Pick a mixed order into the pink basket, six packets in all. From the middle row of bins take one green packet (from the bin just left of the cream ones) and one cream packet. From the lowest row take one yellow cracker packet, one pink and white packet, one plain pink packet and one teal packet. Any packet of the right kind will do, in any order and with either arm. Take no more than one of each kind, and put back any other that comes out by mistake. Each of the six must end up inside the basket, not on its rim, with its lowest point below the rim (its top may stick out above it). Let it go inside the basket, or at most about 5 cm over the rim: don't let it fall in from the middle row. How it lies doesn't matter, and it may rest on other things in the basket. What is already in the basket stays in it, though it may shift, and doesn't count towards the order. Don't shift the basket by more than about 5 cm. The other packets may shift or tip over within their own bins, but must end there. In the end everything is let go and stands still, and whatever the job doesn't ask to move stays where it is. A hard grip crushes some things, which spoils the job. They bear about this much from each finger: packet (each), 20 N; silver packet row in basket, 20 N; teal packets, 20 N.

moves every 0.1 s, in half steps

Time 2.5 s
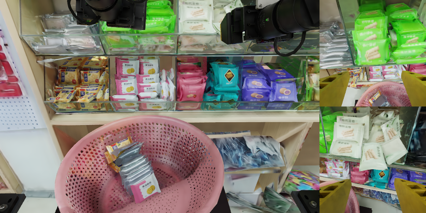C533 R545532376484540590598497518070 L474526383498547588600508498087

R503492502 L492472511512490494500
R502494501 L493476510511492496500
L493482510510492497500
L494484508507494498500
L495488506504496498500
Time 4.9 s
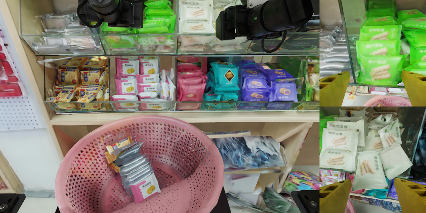C533 R545533386487538592599498515070 L470528394493542590600506505087

R488526516497494500500 L515510516500508497500
R491524508497494498500 L519510514498506499500
R493524502497496498500 L520510513
R494524501495496496500 L522512514
R497526500495496496500 L517506510
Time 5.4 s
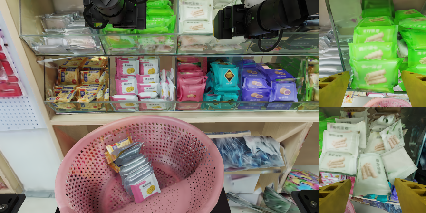C533 R544533387485537592599499516070 L473529397494542590600506504087

R497526500495498496500 L512506507
R497522500 L508502503
R497514500 L508500503
R500506500 L508502503
L508500503
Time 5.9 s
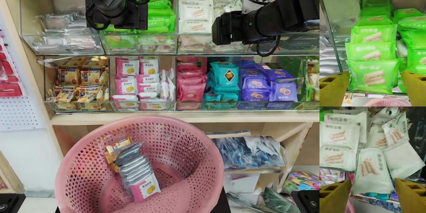C533 R543536387485540591598498517070 L473530397494542590600506504087

L506502502
L506502502
L504502501
hold
hold
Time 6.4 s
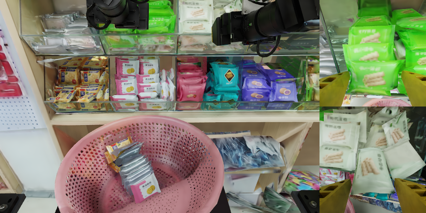C533 R543537387485540591598498517070 L474530397495543590600505502087

hold
hold
R500498500502500501495 L498502499500500500495
R500498500502500501495 L498502499500500500495
R500498500500500500495 L498502499502500501495
R501496498500500500495 L498502499502500501495
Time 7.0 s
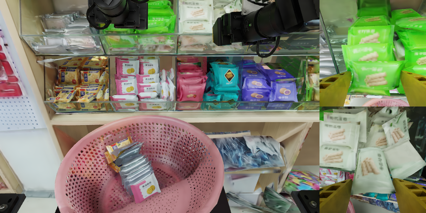C533 R543537387485540591598498517064 L474530398496543590600505502080

R501496498500500500495 L498502499502500501495
R501496498500500500495 L497502498500500500495
R501496498500500500495 L497502498500498500495
R501496498500500500495 L497500498499498502495
R501496498500500500495 L497500498
